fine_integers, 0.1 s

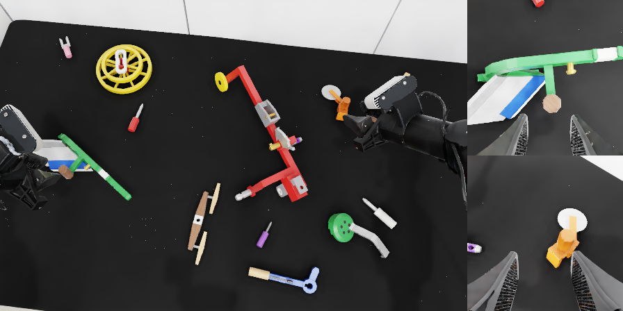R 485 -204 80, 53 54 -65, 69 -73 -5, 40. L 316 328 110, 35 -28 -89, -67 -74 -4, 32. Camera 103 -8 800, 36 3 -93, 9 -100 0
48539,-20404,8013,-24019,-9258,-10802,3956,31580,32761,10968,27322,-10710,6665,3165

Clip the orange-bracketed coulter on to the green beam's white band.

49448,-20745,7943,-23958,-8315,-10734,4010,31468,32535,10660,27419,-9736,6998,3178
